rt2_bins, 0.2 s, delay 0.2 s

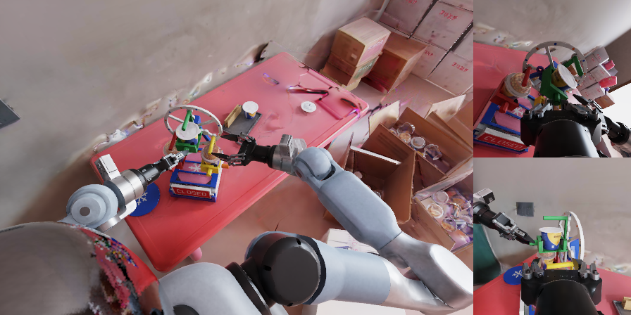R 390 -333 243, 83 51 -20, 53 -85 3, 69. L 420 -230 253, 31 -86 -41, -49 -51 71, 16. Camera -22 -100 883, 44 -33 -83, -59 -81 0

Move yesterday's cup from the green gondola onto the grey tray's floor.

0 128 128 128 127 127 127 82 128 128 128 128 128 128 255
